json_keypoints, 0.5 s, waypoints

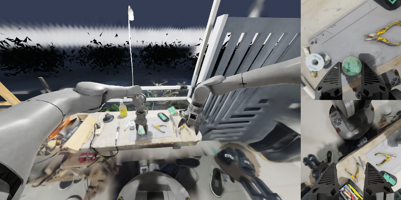R 458 -249 133, 0 0 -100, 50 86 0, 118. L 530 106 20, -1 1 -100, -41 -91 -1, 85. Base. Camera 45 27 666, 84 1 -54, 1 -100 0
{"right": {"points": [457.9, -249.2, 252.6, 423.5, -308.5, 132.5, 492.5, -189.6, 132.8]}, "left": {"points": [530.8, 104.5, 140.4, 508.3, 57.8, 20.0, 551.8, 153.8, 20.8]}, "base": [0.0, 0.0, 0.000]}

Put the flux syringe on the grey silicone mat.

{"right": {"points": [457.7, -249.4, 252.6, 422.8, -309.6, 132.3, 492.9, -188.4, 132.8]}, "left": {"points": [532.9, 101.0, 144.0, 509.3, 47.6, 23.5, 558.0, 156.0, 24.5]}, "base": [0.0, 0.0, 0.001]}
